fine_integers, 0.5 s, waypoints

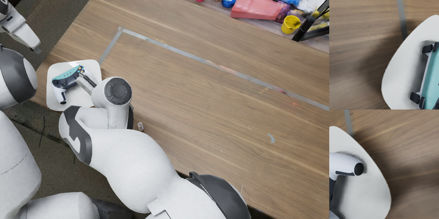R 382 348 154, 11 47 -88, -21 -85 -48, 33. L 457 666 158, -12 -47 -87, -21 -85 48, 35. Camera 139 -5 1010, 33 15 -93, 42 -91 0
38165,34798,15393,-26252,3129,-817,3292,45731,66571,15773,26201,-3134,-844,3456

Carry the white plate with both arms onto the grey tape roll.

done
